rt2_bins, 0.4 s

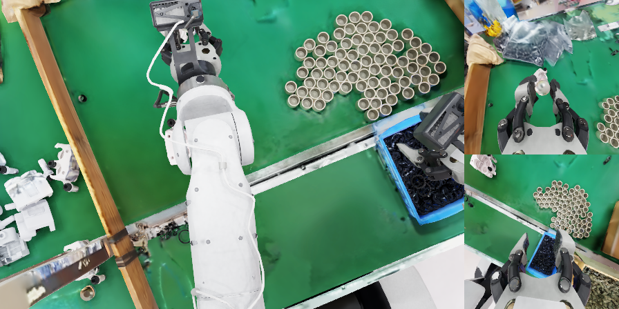R 453 -137 220, 55 33 -77, 52 -85 1, 52. L 751 143 185, 88 -8 -46, -13 -99 -8, 25. Camera 488 143 820, 5 0 -100, -33 -94 -1

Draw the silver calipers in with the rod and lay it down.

0 128 128 128 128 128 128 145 109 123 129 128 131 126 255
